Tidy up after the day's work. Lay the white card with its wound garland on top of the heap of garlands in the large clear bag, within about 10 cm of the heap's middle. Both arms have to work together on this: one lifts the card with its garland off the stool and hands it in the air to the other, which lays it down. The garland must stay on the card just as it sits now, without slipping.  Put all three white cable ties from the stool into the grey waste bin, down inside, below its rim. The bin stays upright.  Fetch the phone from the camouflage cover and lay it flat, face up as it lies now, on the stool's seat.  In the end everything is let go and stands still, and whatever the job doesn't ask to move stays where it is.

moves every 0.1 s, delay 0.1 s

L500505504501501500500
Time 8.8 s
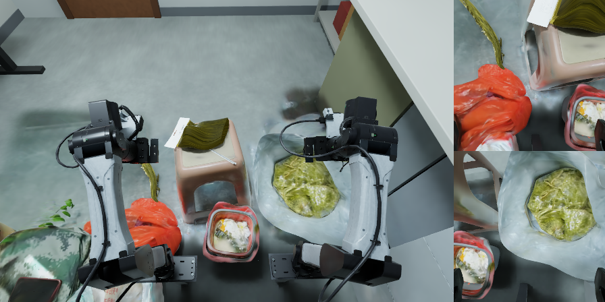C557 R574649345496588547600502506098 L440649344499589546600499505098

L500511508502502499500
L501521516504505499500
L503526520507508498500
L505523515506508497500
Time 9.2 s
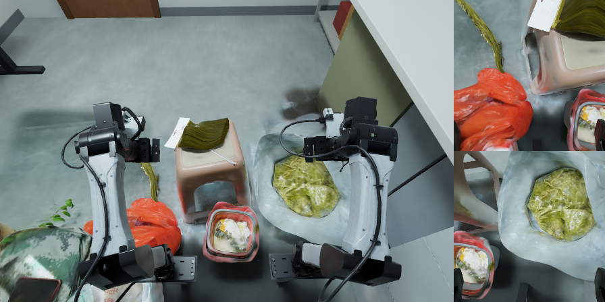C557 R574649345496588547600502506098 L439657350500587549600499502098

L506522514507508497500
L506521518509509497500
L506524519508510496500
L506527519507510496476
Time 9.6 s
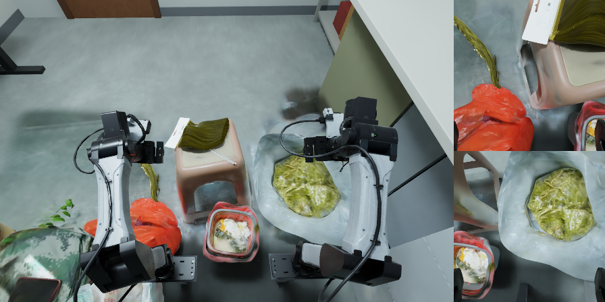C557 R574649345496588547600502506098 L439667357505583555600497495098

L506529522508511496476
L506532522506511495488
L506535522505511495500
L506534523506511495500
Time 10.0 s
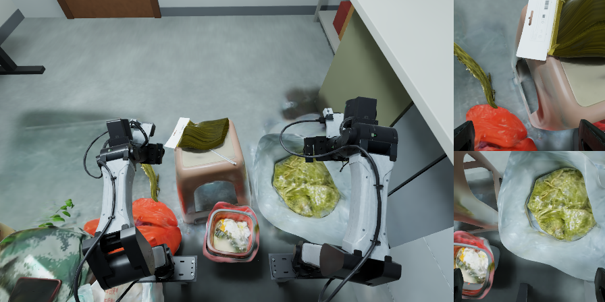C557 R574649345496588547600502506098 L439677365512578562599496486075

L507532521506511495500
L506521512503508496500
L506518510503508496500
L504514513505507497500
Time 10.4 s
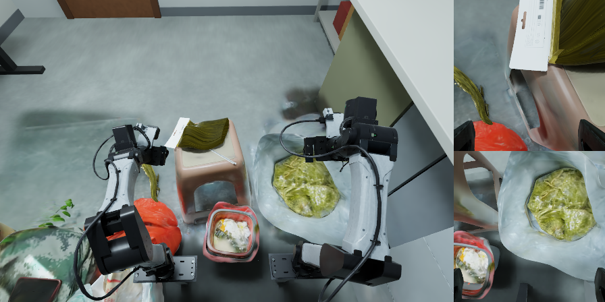C557 R574649345496588547600502506098 L440686371518574564598495479075

L504516513504507497500
L505517509502506497500
L504512508503505497500
L503509506503505498500
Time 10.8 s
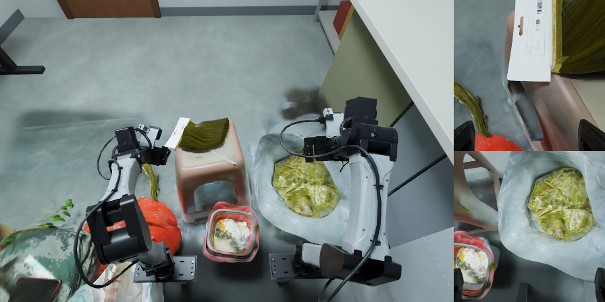C557 R574649345496588547600502506098 L440691375522572566597494474075

L503507505502504498500
L502507505502504498500
L502507505502504498500
L502508505502504498500
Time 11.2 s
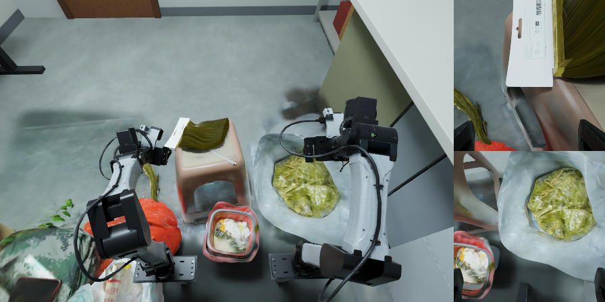C557 R574649345496588547600502506098 L440694377523570567596495472075

L502507504502504498500
L502504502501503498500
L502501501501502498500
L502499501501502498500
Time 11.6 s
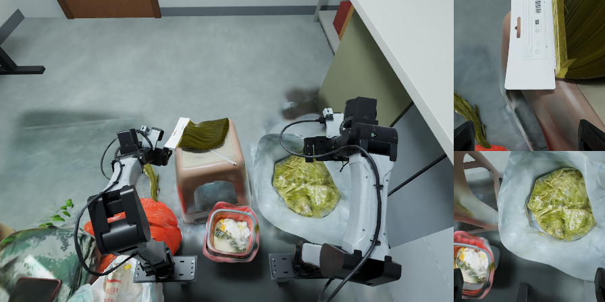C557 R574649345496588547600502506098 L441695378525570567595494471075

L502500501501502498500
hold
hold
hold
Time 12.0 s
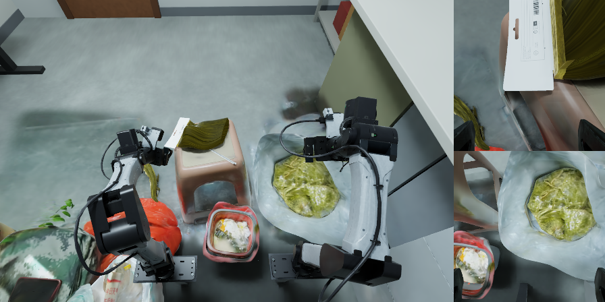C557 R574649345496588547600502506098 L441695378526569567595493470075

hold
hold
hold
L501504504
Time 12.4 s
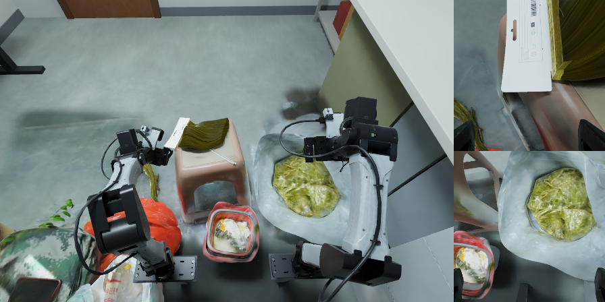C557 R574649345496588547600502506098 L441695378527569567595493469075

L502507508
L505513512
L507514514
L508512514
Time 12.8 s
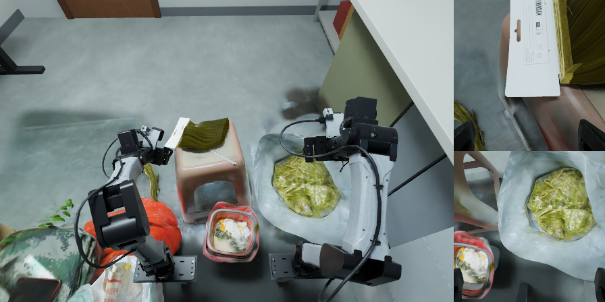C557 R574649345496588547600502506098 L441699381527568568595493468075

L507508511
L505504511
L504502511
L504502511
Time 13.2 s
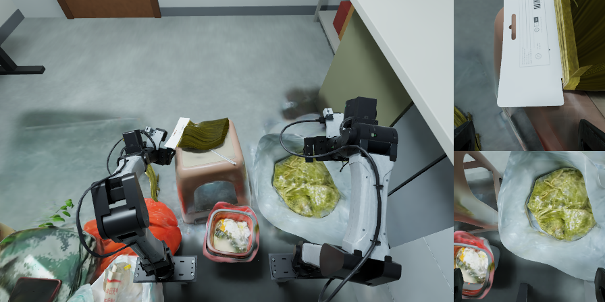C557 R574649345496588547600502506098 L443703383529569567594492468075

L504501512
L503499511
L503498512
L502497513
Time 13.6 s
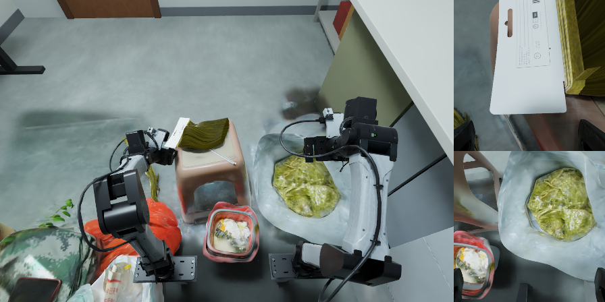C557 R574649345496588547600502506098 L444706384529569566594492468075

L502495512
L502495510
L502495509
L502495509
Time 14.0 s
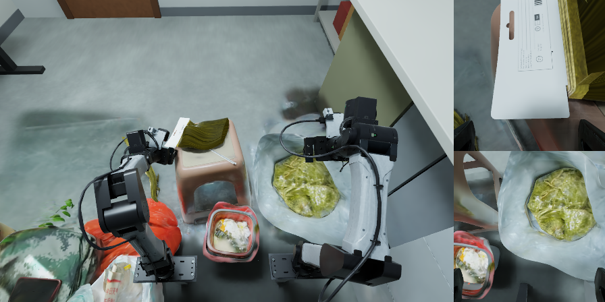C557 R574649345496588547600502506098 L444706385529569567594492468074

L502496509
L502495509
L502496507
L501497504
L499498502
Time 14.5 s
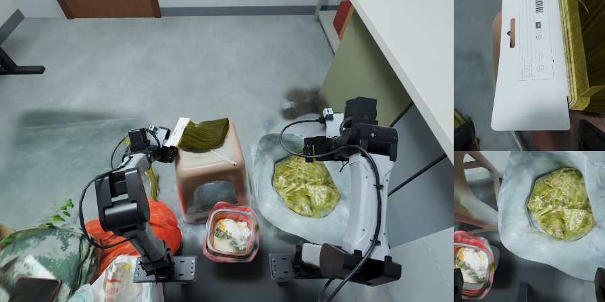C557 R574649345496588547600502506098 L444705387527569567595493469074

L499498502
L499498501
L500498501
hold
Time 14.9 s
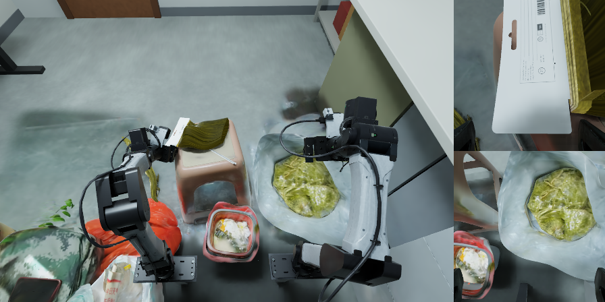C557 R574649345496588547600502506098 L444705387526569567595493470074

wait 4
L501498500501501500469
L502498499501501500469
L502498499500501500485
L502498499500501500495
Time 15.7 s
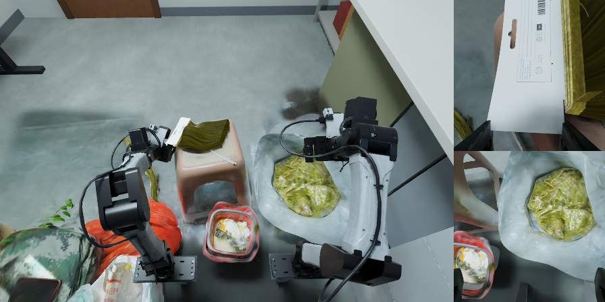C557 R574649345496588547600502506098 L444705387527569567595493470049

L502498499501501500495
L501498499501501500495
L502491499501501500505
L503484499
L504470499
L506457500
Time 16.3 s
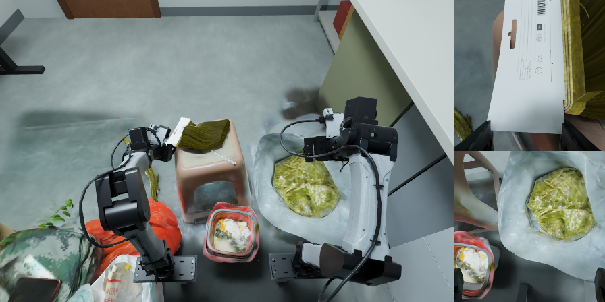C557 R574649345496588547600502506098 L445704386527571565595491470049

L505453502504500501500
L502454505506500501500
L500468503505499501500
L499480502504499500500
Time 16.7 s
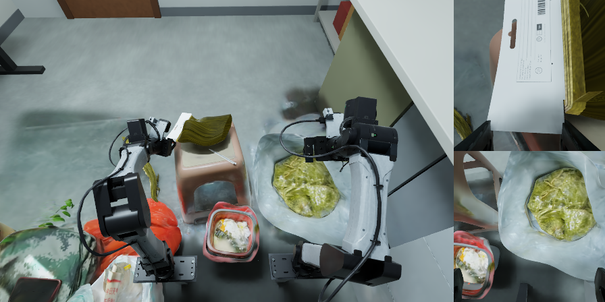C557 R574649345496588547600502506098 L446694387528571565595492468049

L499486500503499500500
L499487500503499500500
L499487500503499500500
L499487500503499500500
L499488500503499500500
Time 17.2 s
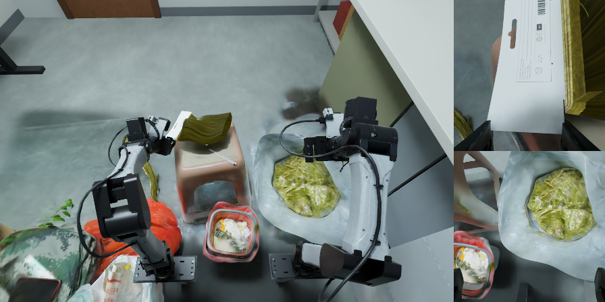C557 R574649345496588547600502506098 L446693387528570566595492469049

L499492500
L499496501
hold
hold
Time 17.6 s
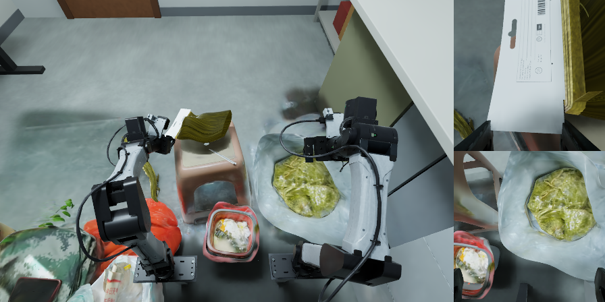C557 R574649345496588547600502506098 L446690387527569567595493469049

hold
R500500504500501499500 L506498500502500502500
R500499507501503498500 L513496499503500504500
R501499513502506497500 L527493496505499507500
R502498519503508496500 L536494491506498509500
R504499520503509496500 L534502487504497509500
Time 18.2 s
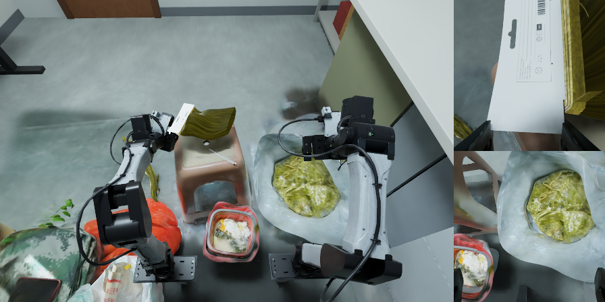C557 R573649348498587549600500504098 L454684389524564573594502467049

R505498520503511495494 L531507487502495509500
R505496520503511495494 L529509488502494510500
R505495522504512494500 L531508488503493511500
R506493517504510495500 L518510490502494509500
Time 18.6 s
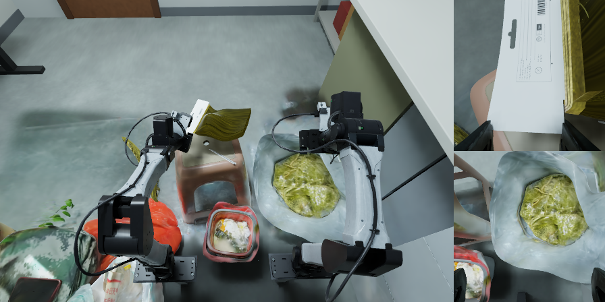C557 R573651354506587549600495497093 L469680387519560578594513467049

R506490517505510495500 L516509490502493509500
R506488519506511495500 L520508490503493510500
R505488524507511494500 L529505489505493512500
R505491518505509495500 L517507491503494510500
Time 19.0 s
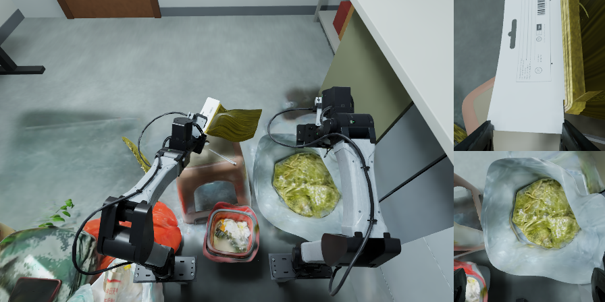C557 R574650359514585551599491489093 L481678386513555582592523470049

R505491518505510495494 L513508492503492510500
R505488520507510495494 L518505492504492511500
R504488524507511494500 L528502492506493512500
R505490517506509495500 L518505495504494510500
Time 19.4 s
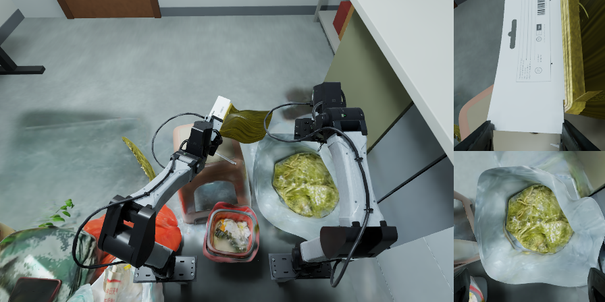C557 R574650364521583551597486482088 L491675383507550586590533473049

R505490518506510495500 L516505499505493511500
R505488520507510494500 L522505501506492512500
R504488524507511494500 L533503499508493514500
R505490524507512494494 L535507498508493515500
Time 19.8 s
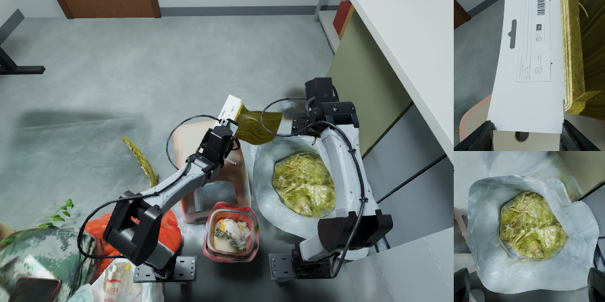C557 R574650369529581551595482475088 L501673382501544590588542478049

R506489524507512493494 L532511498508493516500
R505488524508512493500 L531515498509492517500
R505487524508512493500 L531518498509492518500
R505487524508512493500 L531520497508492519500
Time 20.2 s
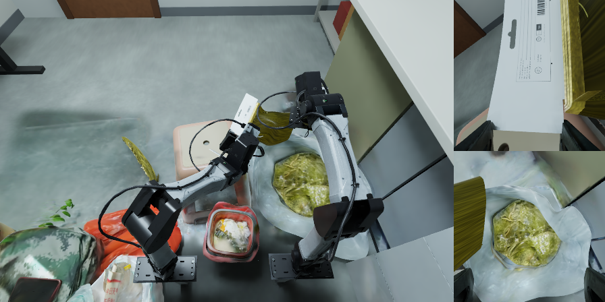C557 R574649376538577551591478466082 L516674381495533594584553486049

R506488524508513493500 L530521496508492519500
R505490516506510495500 L517518497505493516500
R504491514506510495494 L518519497505494516500
R504491515506510494494 L523518497507494516500
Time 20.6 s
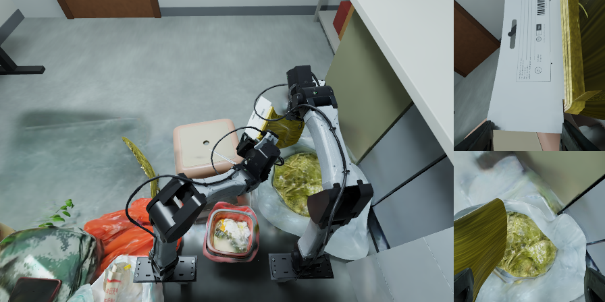C557 R575649382546573550587475457079 L526677381489524596578563493049

R503491519506511493500 L533521495508494518500
R503494514505509494500 L522525494503495518500
R501498512505509495500 L521526495503494519500
R498500510506509495500 L524521496506494517500
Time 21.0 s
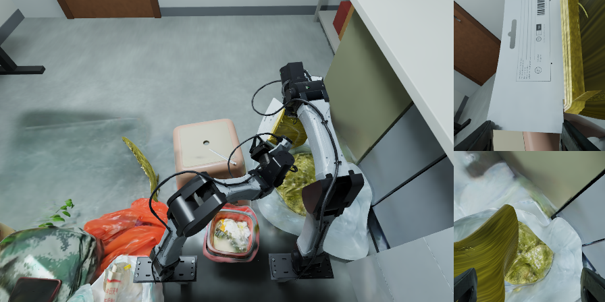C557 R575649387553570549582472450077 L537679380485514598572570501049

R496503512506510494500 L533523495507494519500
R498502510505508495500 L523528493502495520500
R496506509506508495494 L523531493501495522500
R494509507507509494494 L526527494503494520500
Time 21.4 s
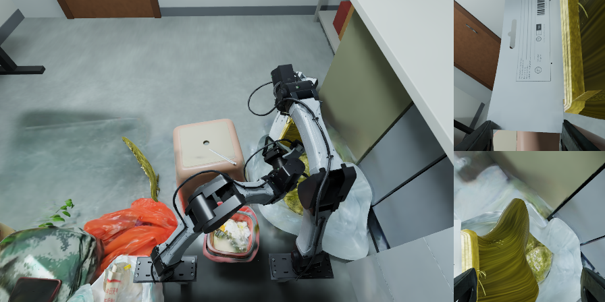C557 R573652389558567547578471445074 L548680379482503598566574510049

R491514506506509494500 L529527494503494520500
R489524506504511493500 L526533493500495524500
R488530509505512492500 L521533494499496524500
R486535509506513492494 L511528497498496520500
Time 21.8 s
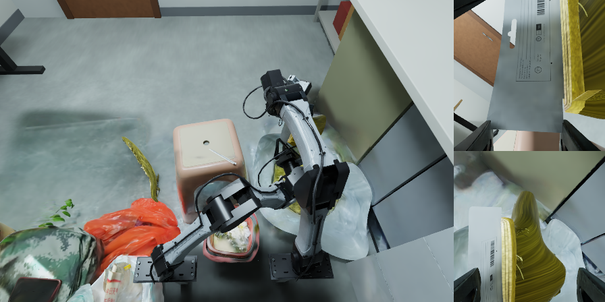C557 R568658391564562545573469438072 L557682378478493597561577519049

R485535509507513492494 L505524499496497517500
R491531509507513492495 L502522499496498513500
R497528509507512492500 L502521499497499509500
R510523510506509494500 L502521499497500508500
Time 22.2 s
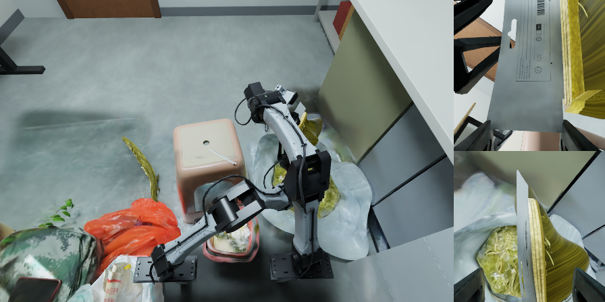C557 R564670394572557540564468431064 L558682378476492597554582520049

R517517511506506495500 L502522499497500507500
R517511508504504495500 L501520499498500505500
R520508505501503495480 L501515499498500504500
R519505505500502495480 L500509499
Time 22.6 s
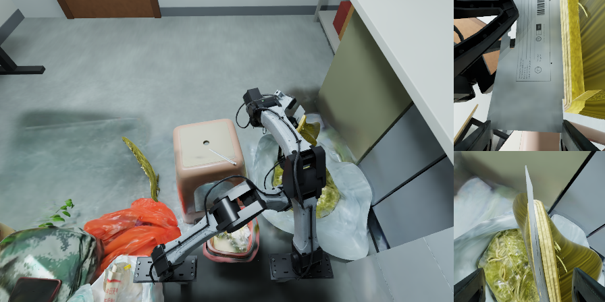C557 R566676397574555540561471426054 L558687378477493597549585518049

R518504504499501495491 L500502499
R516502503499501496500
R515502502499501496500
R512500502500501496500
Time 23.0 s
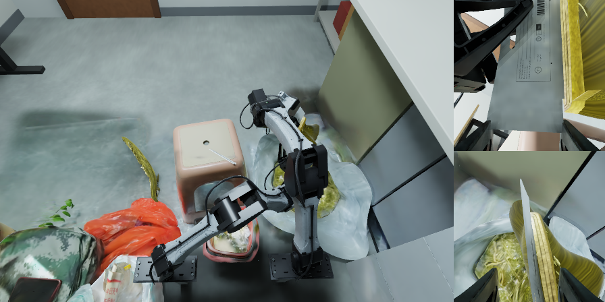C557 R570678398574554539561470426045 L558688378477494597549586517049

R511500501499501496493
R511499502500501497493
R512500503500501497500
R511500501500501497500
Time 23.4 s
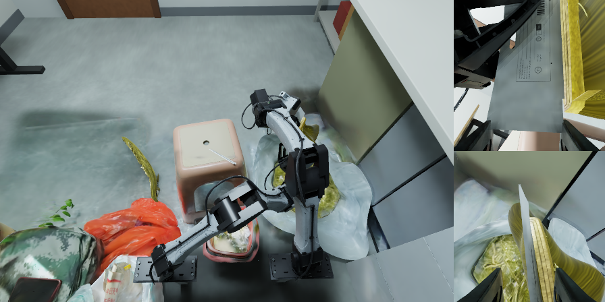C557 R572679399575554539560470426039 L558688378477494597549586517049

R509500500499501497500
R506499499
R505497500
R505497500
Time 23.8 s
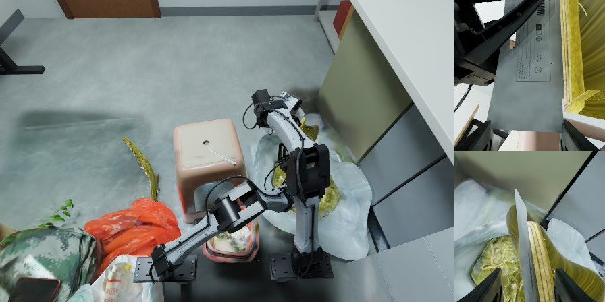C557 R572680399575554539560469427039 L558688378477494597548586517049

R505497500
R505497500
R505497500
R503498500
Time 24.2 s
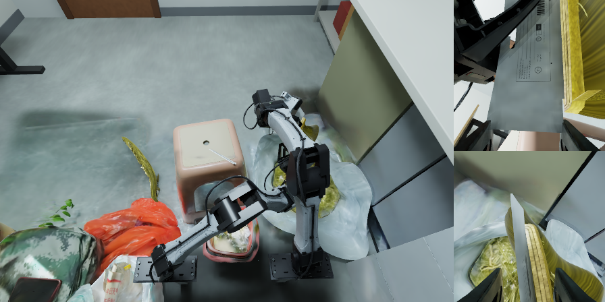C557 R573679399576553538560468426039 L558688378477494597549586517049

hold
hold
hold
hold
